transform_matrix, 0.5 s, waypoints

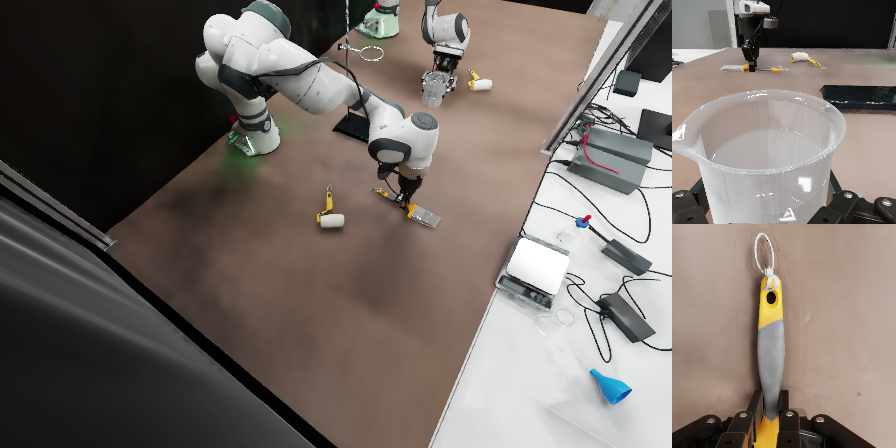R 648 -512 16, 0 0 -100, 6 100 0, 18. L 487 53 53, 8 -95 -29, -100 -8 0, 85. Camera 844 -1138 868, -35 42 -84, 83 56 -6
right matrix: -0.998 0.062 -0.003 0.648 0.062 0.998 0.000 -0.512 0.003 0.000 -1.000 0.016; gripper: 0.018
left matrix: 0.028 -0.996 0.079 0.487 -0.294 -0.084 -0.952 0.053 0.956 0.003 -0.295 0.053; gripper: 0.085

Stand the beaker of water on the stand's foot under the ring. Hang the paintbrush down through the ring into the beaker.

right matrix: -0.999 0.054 -0.003 0.647 0.054 0.999 0.002 -0.512 0.003 0.002 -1.000 0.044; gripper: 0.000
left matrix: 0.028 -0.996 0.079 0.487 -0.294 -0.084 -0.952 0.053 0.956 0.003 -0.295 0.065; gripper: 0.045
